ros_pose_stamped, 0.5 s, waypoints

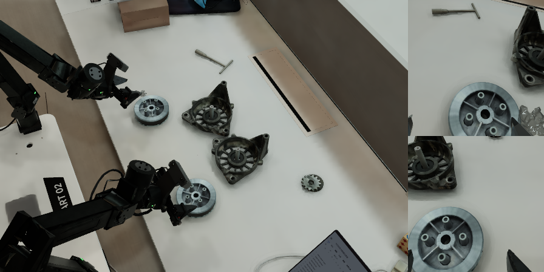R 322 -198 107, 83 3 -56, 3 -100 -1, 78. L 318 212 119, 85 17 -50, 24 -97 9, 79. Camera 96 -806 1182, 26 56 -79, 91 -42 0
right_pose: {position: {x: 0.3215, y: -0.1981, z: 0.1069}, orientation: {x: -0.883, y: -0.011, z: -0.469, w: 0.013}}
right_gripper: {position: 0.0783}
left_pose: {position: {x: 0.3184, y: 0.2125, z: 0.1193}, orientation: {x: -0.856, y: -0.128, z: -0.500, w: 0.023}}
left_gripper: {position: 0.0789}

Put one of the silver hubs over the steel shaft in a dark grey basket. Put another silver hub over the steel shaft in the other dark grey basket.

right_pose: {position: {x: 0.3440, y: -0.1650, z: 0.0736}, orientation: {x: -0.938, y: -0.039, z: -0.345, w: 0.012}}
right_gripper: {position: 0.0781}
left_pose: {position: {x: 0.3536, y: 0.1800, z: 0.0767}, orientation: {x: -0.907, y: -0.237, z: -0.337, w: 0.082}}
left_gripper: {position: 0.0782}
